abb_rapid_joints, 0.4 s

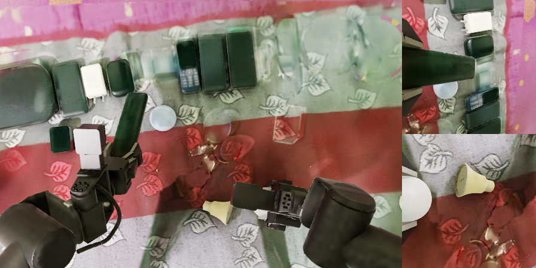R joints -9 -44 64 -115 5 59 28, 209 -133 69, 5 24 -97, 98 -19 0, 56. L joints 18 36 -24 -116 54 32 33, 320 167 133, 59 -16 -79, -7 -99 15, 49. Camera 185 10 1130, 16 0 -99, -1 -100 0
T_ROB_R: MoveAbsJ [-9.2,-43.7,63.9,-114.9,5.1,59.0,28.1], vmax, fine, tool0;
T_ROB_R: g_MoveTo 55.7;
T_ROB_L: MoveAbsJ [17.6,35.8,-23.5,-115.9,53.9,32.5,32.7], vmax, fine, tool0;
T_ROB_L: g_MoveTo 48.7;

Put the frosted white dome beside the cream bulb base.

T_ROB_R: MoveAbsJ [-8.1,-43.0,64.6,-115.2,5.7,59.2,26.8], vmax, fine, tool0;
T_ROB_R: g_MoveTo 14.7;
T_ROB_L: MoveAbsJ [26.3,37.4,-26.3,-108.0,37.0,9.3,23.2], vmax, fine, tool0;
T_ROB_L: g_MoveTo 6.5;
